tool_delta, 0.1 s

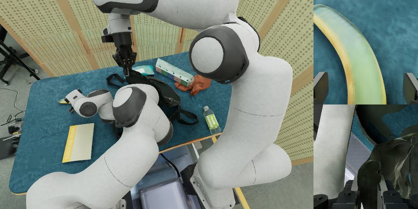R -131 486 467, 11 77 -62, 53 49 69, 13. L -490 770 475, -57 65 50, 65 -1 76, 68. Camera 808, 0 86 51, 100 0 0

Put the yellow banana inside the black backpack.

R500500500500500500487 L498500518500500501500
